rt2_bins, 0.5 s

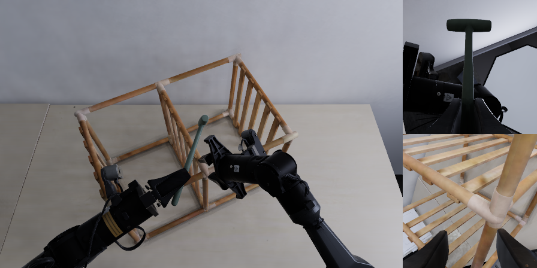R 284 2 381, 34 58 -74, -56 -51 -66, 43. L 188 47 539, 63 -78 9, -34 -17 93, 12. Camera -33 -13 1056, 52 5 -85, 7 -100 -1

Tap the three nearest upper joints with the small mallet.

0 116 146 119 135 150 116 141 128 128 128 128 128 128 255
